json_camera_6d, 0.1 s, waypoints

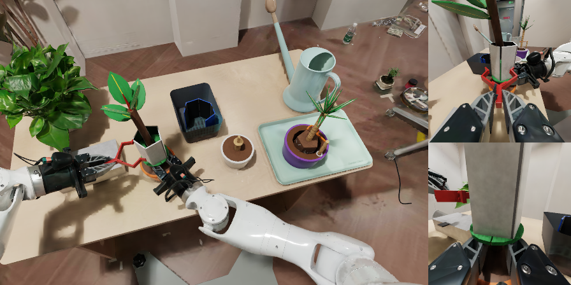R -173 49 806, -71 -56 42, 70 -62 35, 20. L -286 57 720, 79 -20 59, 51 75 -43, 10. Camera 817, 0 -49 -87
{"right": {"position": [-0.173, 0.049, 0.806], "rotation": [-0.063, -0.542, -0.838, 0.698, -0.624, 0.351], "gripper": 0.020}, "left": {"position": [-0.286, 0.057, 0.720], "rotation": [0.353, -0.634, -0.688, 0.508, 0.747, -0.428], "gripper": 0.010}}

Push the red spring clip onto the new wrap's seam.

{"right": {"position": [-0.174, 0.049, 0.807], "rotation": [-0.061, -0.542, -0.838, 0.704, -0.619, 0.348], "gripper": 0.000}, "left": {"position": [-0.282, 0.062, 0.717], "rotation": [0.350, -0.629, -0.695, 0.504, 0.751, -0.426], "gripper": 0.000}}
